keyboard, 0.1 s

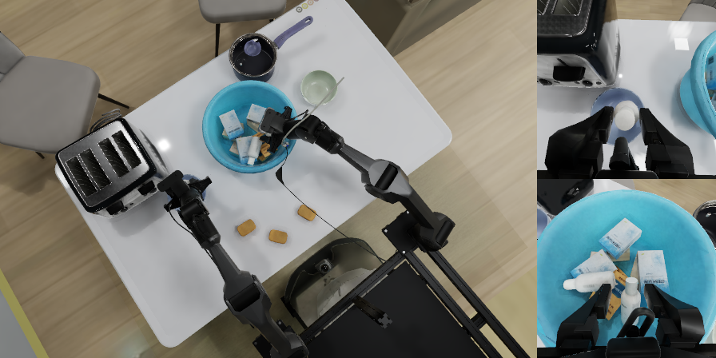R -7 1141 352, -54 82 20, 36 1 93, 48. L -266 1126 163, -30 85 44, 83 1 56, 36. Camera 1258, 0 99 16, 100 0 0

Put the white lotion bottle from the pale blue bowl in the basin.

R> d2 r7 s1 L> d6 r5 w5 i1 e2 x6
